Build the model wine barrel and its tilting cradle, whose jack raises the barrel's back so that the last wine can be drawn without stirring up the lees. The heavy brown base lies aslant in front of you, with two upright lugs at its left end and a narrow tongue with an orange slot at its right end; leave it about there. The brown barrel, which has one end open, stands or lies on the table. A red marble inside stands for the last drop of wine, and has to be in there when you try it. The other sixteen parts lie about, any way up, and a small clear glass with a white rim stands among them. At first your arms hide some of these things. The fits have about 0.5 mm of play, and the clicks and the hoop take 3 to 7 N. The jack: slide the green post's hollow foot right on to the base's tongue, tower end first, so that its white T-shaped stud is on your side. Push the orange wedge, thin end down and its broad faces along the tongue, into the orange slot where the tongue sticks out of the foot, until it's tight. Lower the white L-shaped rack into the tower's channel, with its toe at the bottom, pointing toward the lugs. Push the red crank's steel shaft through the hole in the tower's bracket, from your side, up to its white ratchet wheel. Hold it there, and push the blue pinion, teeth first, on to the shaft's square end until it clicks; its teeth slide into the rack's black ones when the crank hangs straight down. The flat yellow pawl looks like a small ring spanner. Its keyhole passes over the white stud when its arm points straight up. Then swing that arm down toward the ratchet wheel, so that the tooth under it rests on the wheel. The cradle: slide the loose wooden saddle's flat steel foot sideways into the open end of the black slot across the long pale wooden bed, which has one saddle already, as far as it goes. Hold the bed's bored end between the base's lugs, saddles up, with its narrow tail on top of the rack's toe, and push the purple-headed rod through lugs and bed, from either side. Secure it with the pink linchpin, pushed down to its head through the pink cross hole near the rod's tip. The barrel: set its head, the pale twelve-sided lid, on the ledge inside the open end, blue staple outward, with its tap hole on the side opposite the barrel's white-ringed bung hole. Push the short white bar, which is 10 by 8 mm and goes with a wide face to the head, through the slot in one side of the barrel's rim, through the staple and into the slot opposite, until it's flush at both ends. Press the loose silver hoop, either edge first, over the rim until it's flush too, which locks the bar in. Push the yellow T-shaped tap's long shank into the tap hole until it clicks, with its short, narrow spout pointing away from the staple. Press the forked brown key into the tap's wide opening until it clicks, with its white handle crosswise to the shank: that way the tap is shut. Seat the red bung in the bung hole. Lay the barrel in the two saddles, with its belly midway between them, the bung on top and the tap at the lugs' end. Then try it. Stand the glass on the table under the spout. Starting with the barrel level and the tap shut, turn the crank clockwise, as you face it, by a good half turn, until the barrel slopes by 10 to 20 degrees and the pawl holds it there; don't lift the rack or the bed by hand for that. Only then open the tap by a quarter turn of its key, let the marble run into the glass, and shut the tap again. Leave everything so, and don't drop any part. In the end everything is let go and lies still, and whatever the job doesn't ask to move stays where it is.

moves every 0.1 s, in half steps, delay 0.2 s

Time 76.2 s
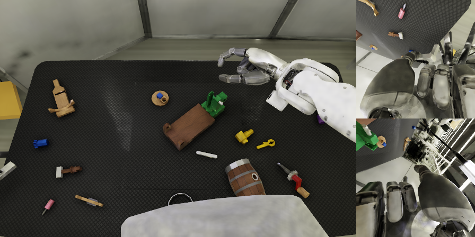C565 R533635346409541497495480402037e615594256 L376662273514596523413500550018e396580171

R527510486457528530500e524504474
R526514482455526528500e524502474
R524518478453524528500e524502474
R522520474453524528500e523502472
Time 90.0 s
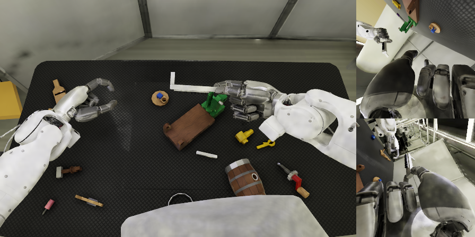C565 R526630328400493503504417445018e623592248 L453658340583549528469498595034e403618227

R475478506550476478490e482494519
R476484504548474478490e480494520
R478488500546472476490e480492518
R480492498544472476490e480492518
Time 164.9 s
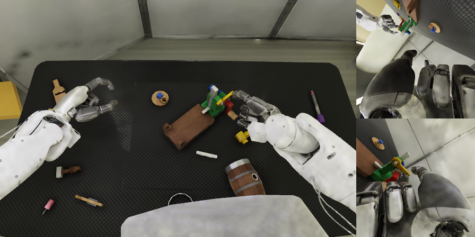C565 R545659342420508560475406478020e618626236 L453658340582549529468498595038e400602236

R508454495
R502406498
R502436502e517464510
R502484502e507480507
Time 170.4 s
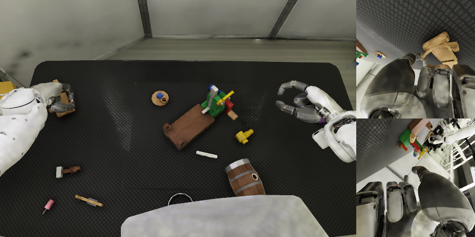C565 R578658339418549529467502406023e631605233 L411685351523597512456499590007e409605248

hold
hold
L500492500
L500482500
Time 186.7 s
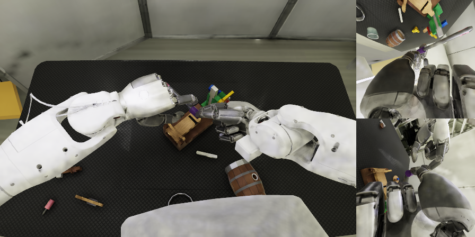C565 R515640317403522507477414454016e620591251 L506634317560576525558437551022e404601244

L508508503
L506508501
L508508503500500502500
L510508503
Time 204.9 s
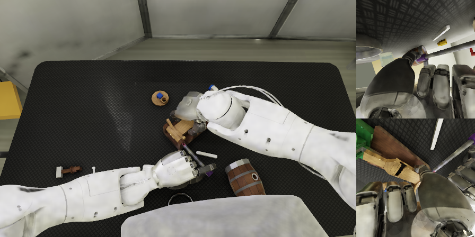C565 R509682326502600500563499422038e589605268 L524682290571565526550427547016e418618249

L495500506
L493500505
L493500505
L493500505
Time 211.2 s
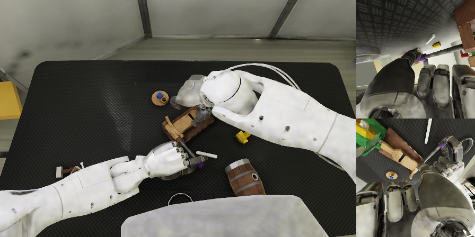C565 R510663327502600501563499422054e594596268 L518682296572565524550427545015e417620246

L493500507
L493500507
L493500509e499510490
L493500509e499510490
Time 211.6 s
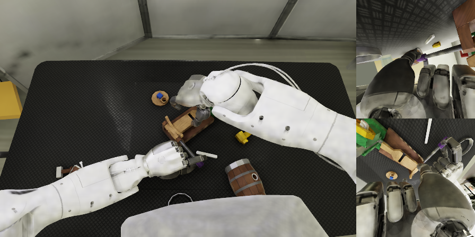C565 R510663327502600501563499422054e594596268 L517682297572565524551427545015e417620246

L493502509
L493502509
L500500500
L500500500
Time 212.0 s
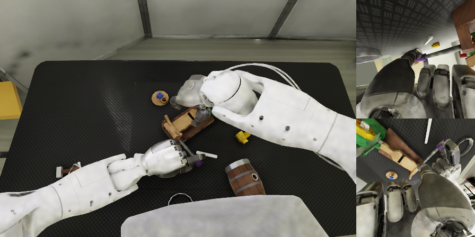C565 R510663327502600501563499422054e594596268 L516682298572565524551427545015e416621245

hold
hold
hold
L500500500500502498490
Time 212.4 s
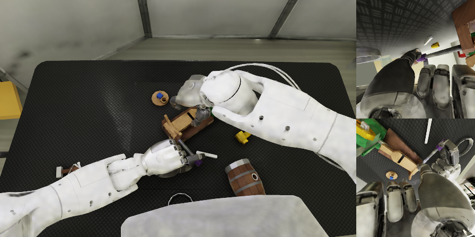C565 R510663327502600501563499422054e594596268 L516682298572565524551427545015e416621245

L500500500502504498490
L498500502
L497500506
L495498508
L495498510e499510490
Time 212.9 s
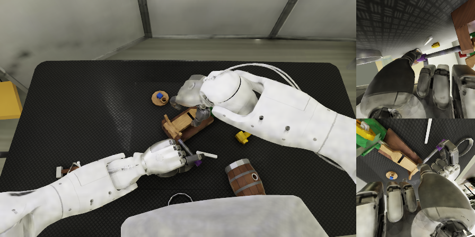C565 R510663327502600501563499422054e594596268 L516682298573564523551426544015e417621245

L495498508e499512488
L495500508
L493500509
L493498509
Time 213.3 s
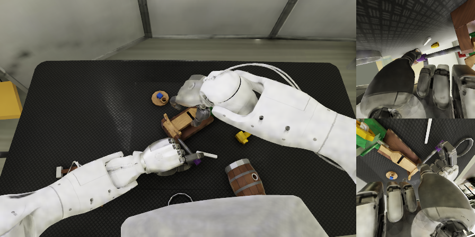C565 R510663327502600501563499422054e594596268 L515682299573564523551426543015e417622244

L500500500500500500490
L500500500
hold
hold
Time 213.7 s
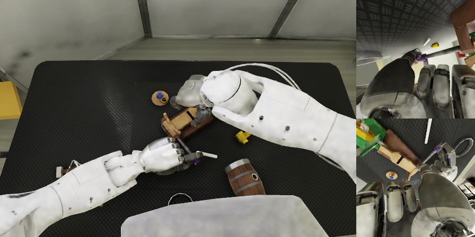C565 R510663327502600501563499422054e594596268 L515682299573564523551426543015e417622244

L500498502498498498490
L500496502
L500498504
L497498506
L495498508
L493498509e499510490
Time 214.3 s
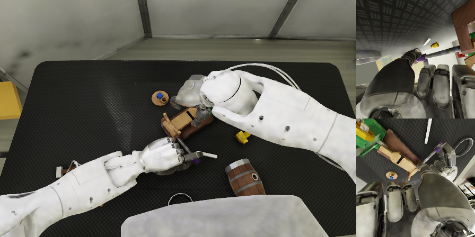C565 R510663327502600501563499422054e594596268 L515682299574564523551426544015e417622244

L493498509e499512488
L495500510
L493500511
L493498511
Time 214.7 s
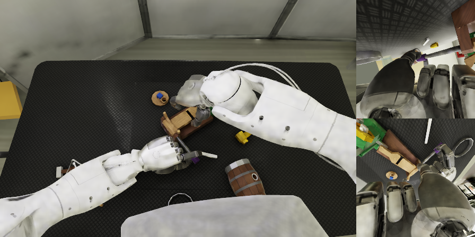C565 R510663327502600501563499422054e594596268 L514682300574564522551426544015e417624243

L493498511
L493498511
L493498511e501510490
L493498511e501512490
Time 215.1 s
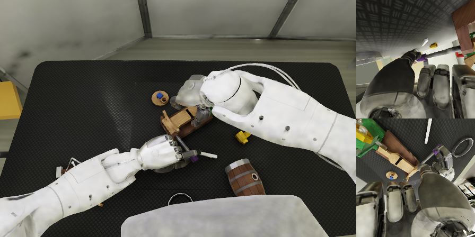C565 R510663327502600501563499422054e594596268 L513682301574564522551426544015e417624243

L495500510
L495500512
L493498509
L493498511
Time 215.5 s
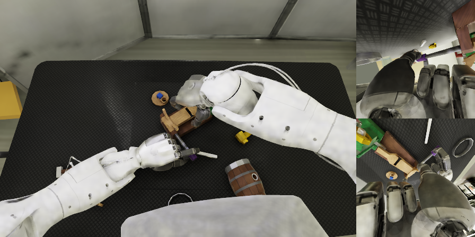C565 R510663327502600501563499422054e594596268 L512682302574563522551426543015e417625242

L493498511
L493498511
L493498511e503508494
L495498512e503508492
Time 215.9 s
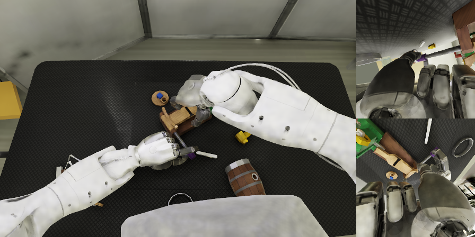C565 R510663327502600501563499422054e594596268 L511682303574564522551426544015e417625242

L495500510
L493500509
L493498511
L493498511
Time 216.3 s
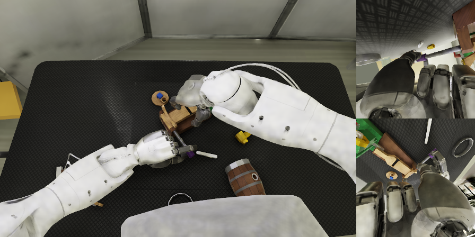C565 R510663327502600501563499422054e594596268 L510682304574564522551426544015e417626241

L500500500500500500490
L500500500
hold
hold
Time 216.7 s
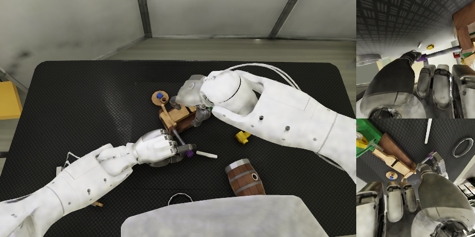C565 R510663327502600501563499422054e594596268 L510682305574564522551426543014e418626242

L500498502500492500490
L502498502500486498490
L500498504500490498490
L495498506
L493500507
L493500509
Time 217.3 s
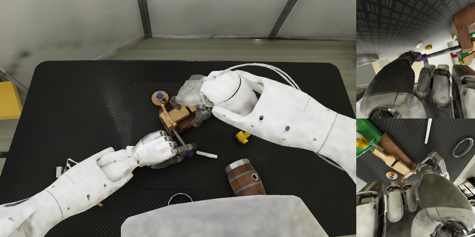C565 R510663327502600501563499422054e594596268 L510682305573563527548425546014e417626240

L495498510
L493498511
L493500511
L493500513
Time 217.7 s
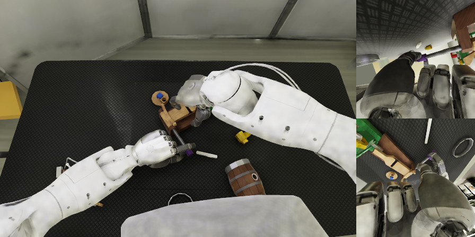C565 R510663327502600501563499422054e594596268 L509682306573563526548425546014e417626240

L493498511
L493498509
L493498511e501506494
L491498513e503506494
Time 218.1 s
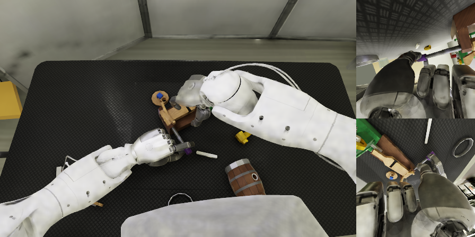C565 R510663327502600501563499422054e594596268 L508682307573563526548425546014e417626241

L493500511
L493500509
L493500509
L493498511
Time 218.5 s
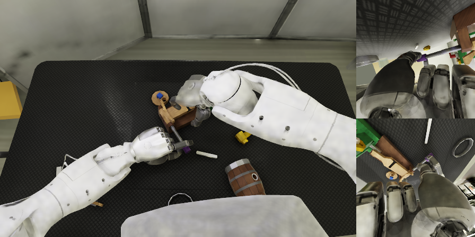C565 R510663327502600501563499422054e594596268 L507682308573563526548425546014e417627240

L493498511
L493500511
L493500513
L500500500500500500490
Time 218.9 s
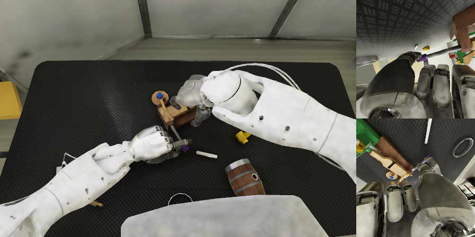C565 R510663327502600501563499422054e594596268 L507682309573563526548425546014e417627240

L500500500
hold
hold
L500500502496498500490
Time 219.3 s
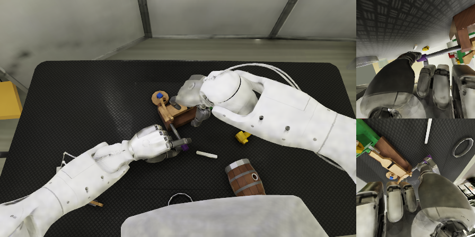C565 R510663327502600501563499422054e594596268 L506682310573563527548425546014e418627241

L502500502494496497490
L500500504
L495500506
L495500508
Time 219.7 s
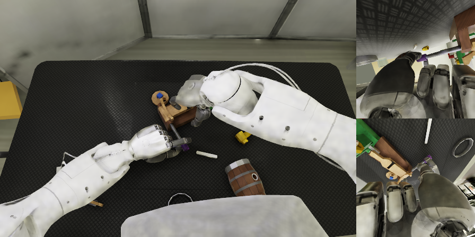C565 R510663327502600501563499422054e594596268 L506682310573563526547425547014e418627241

L495500506
L497500506
L497500506
L497500506
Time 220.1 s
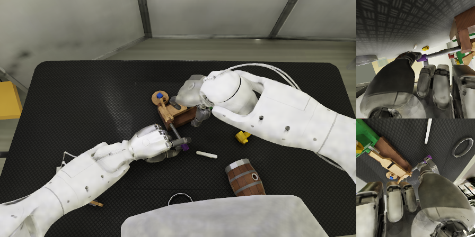C565 R510663327502600501563499422054e594596268 L506682310574563526547426547014e418627241

L497500506
L497500506
L497500506
L497500506
R495502510500504500507 L496500504500500500490
R492504521498510500507 L496500502500502502490
R490506525498512502500 L498500502500504502490
R490504521500508502500
R490504521500508500500 L498498502500504500490
R490504523500510500500 L498498500500506500490
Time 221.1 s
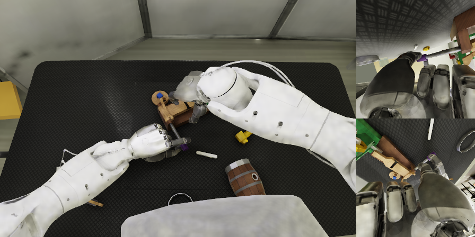C565 R508664332502600500558499418060e590598269 L506682310573564524549426546014e418626241

R490506523500512500500 L500500498500506500490
R492506521500510502500 L502500496500506500490
R492504519500508502500 L502500496502506500490
R492504519500508500500 L502500496502506500490
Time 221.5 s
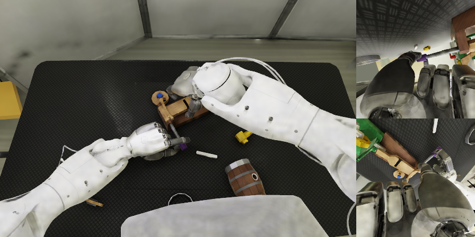C565 R506665337501600500551499414060e586599270 L505682310574564521550426545014e419626242

R490504519500508500500 L502498496500506500490
R492504517500508500500 L502498496500506500490
R495502516500508500500 L502500496
R495502508 L502500496
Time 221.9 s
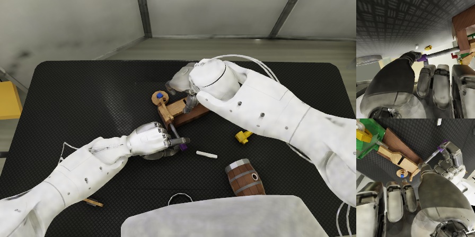C565 R505665340501600500547499412060e582600271 L505682310575564519552426543014e419626243

R498508502 L502500496502504500490
R500512500 L502500496502506500490e503490512
R500512500 L502500498500506500490e503488514
R500510500 L500498498
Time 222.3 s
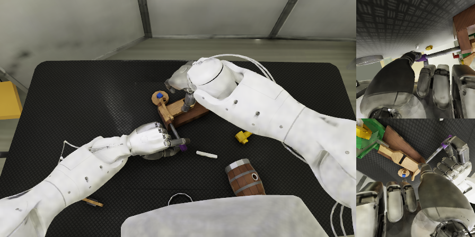C565 R504667342501600500544499410060e579601271 L505682309575564518553426542014e420626244

R500510500 L500500498502504500490
R500510500
R500508500 L500500498500504500490
R500506500
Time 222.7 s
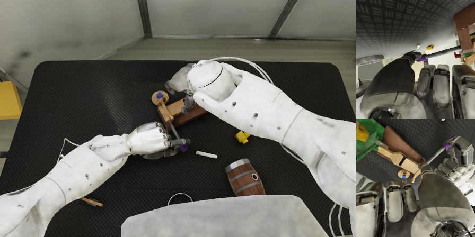C565 R504669342501600500544499410060e579602271 L505682309575564516554426540014e420625245

R500506500
R500508500
R500508500
R500508500
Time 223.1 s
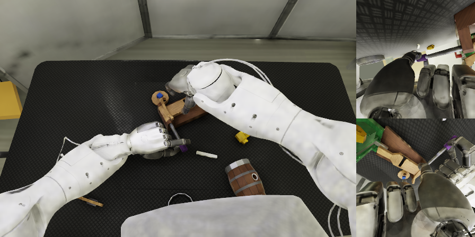C565 R504670342501600500544499410060e579603271 L505682309575564515555426540014e421624246

R500508500
R500508500
R500506500
R500506500
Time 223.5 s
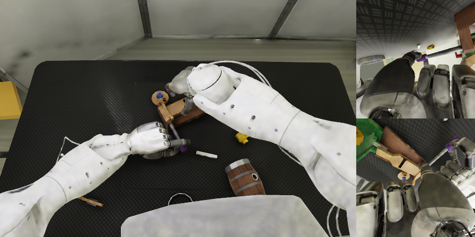C565 R504672342501600500544499410060e578603271 L505682309575564515555426539014e421624246

R500506500
hold
Le499492506
Le499492506
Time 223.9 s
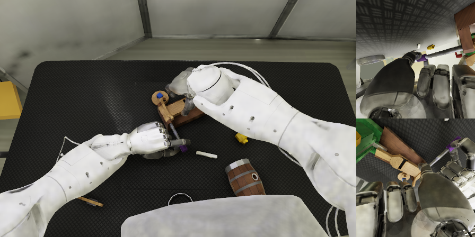C565 R504673342501600500544499410060e578604271 L505682309575564515555426539014e421624246

hold
hold
hold
hold
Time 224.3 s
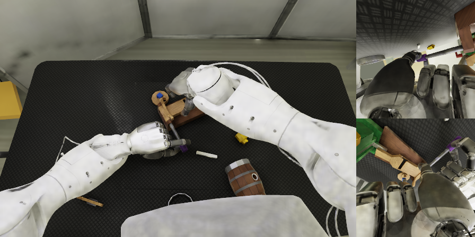C565 R504673342501600500544499410060e578604271 L505682309576564515555426539014e421624247

R498508502500498500495
R496516502498496500495
R496516500
R498510500
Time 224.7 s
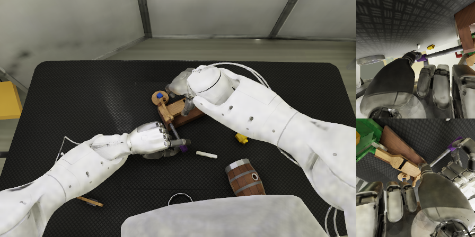C565 R504674343501600499545499410058e577604271 L505682309575564515555426539014e421623247

R498510500
R498510502500498502500
R498512502
R500510500498498500500
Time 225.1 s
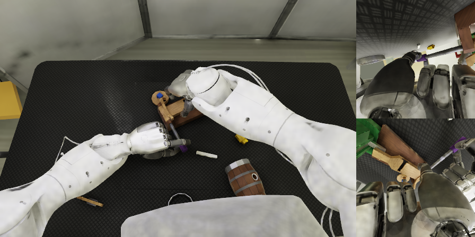C565 R504677343500600499546499411057e575605271 L505682309575564515555426539014e421623247

R498510500
R498508500
R498508500
R500508500
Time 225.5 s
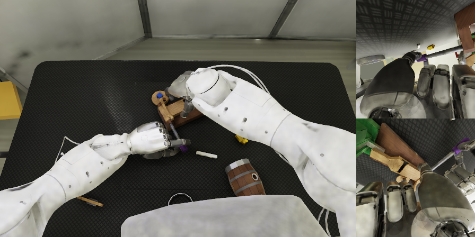C565 R503679343500600498547498412057e574606271 L505682309575564515555426539013e421623247

R498508500
R498508500
R500504498
R500504500500498500494
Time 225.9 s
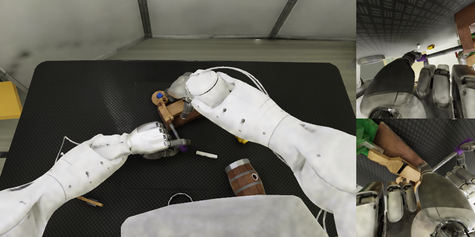C565 R503681343500600498547498412057e573607270 L505682309575564515555426539013e421623247

R500506502500500500494
R498506498
R498504498500500500494
R496502500500500500494
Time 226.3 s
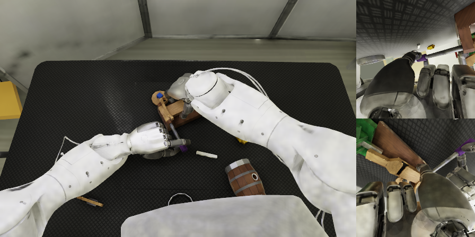C565 R503682343500600498547498412051e572607270 L505682309575564515555426539013e421623247

R496500500500500500491
R496500498500500500494
R498500500502500500461
R500500500502500500464
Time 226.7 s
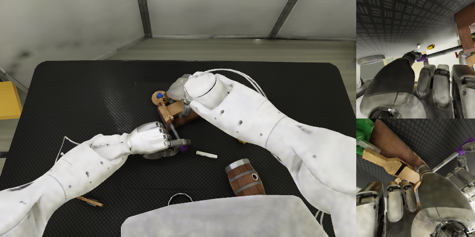C565 R502682342500600498547498412040e572608270 L505682309575564515555426539013e421623247

R500500500500500500464
R500500500500500500465
hold
hold
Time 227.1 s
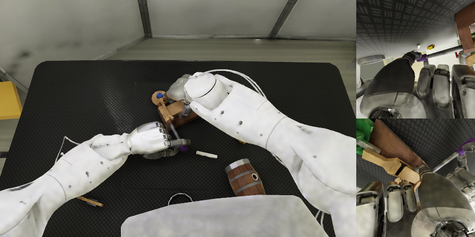C565 R502682342500600498547498412039e572608270 L505682309575564515555426539013e421623247

L500500502500500500514
L500498502500500500509
L500498502500500500515
L498500502500500502508
R500498498500502500490 L496500502500500502505
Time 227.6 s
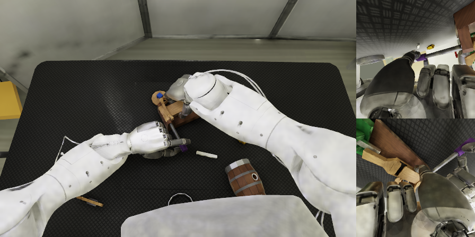C565 R502682342501600498547498412039e572608270 L505682309576564515555426539020e421623247

R502498498500504500490 L494500501
L492496501
R502500498500504498490 L490492501
L490492499
